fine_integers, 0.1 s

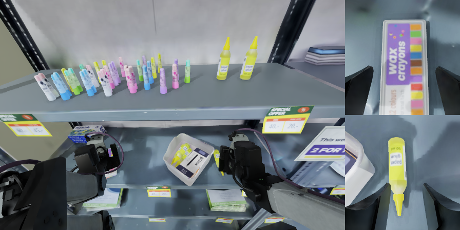R 285 -185 61, 87 1 -48, -2 -100 -5, 44. L 284 359 52, 85 36 -38, 39 -92 -1, 85. Camera -84 10 557, 82 7 -57, 6 -100 -3
28516,-18481,6073,-26756,636,-15761,4437,28381,35919,5161,-23898,-4665,-15946,8544

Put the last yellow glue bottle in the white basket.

29430,-17580,6490,-26076,162,-15807,4432,28395,35926,5188,-23897,-4664,-15947,8697
